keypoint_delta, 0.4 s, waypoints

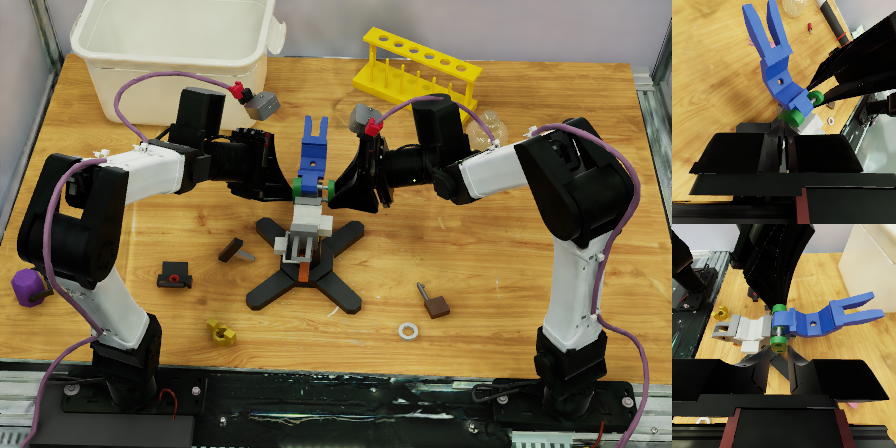R 1 1068 963, -96 26 8, 8 0 100, 22. L -76 1067 968, 76 51 40, 63 -45 -63, 0. Camera 1199, 0 77 64, 100 0 0

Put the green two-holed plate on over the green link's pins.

R495501500502500524499500479 L502494501503494499504494500
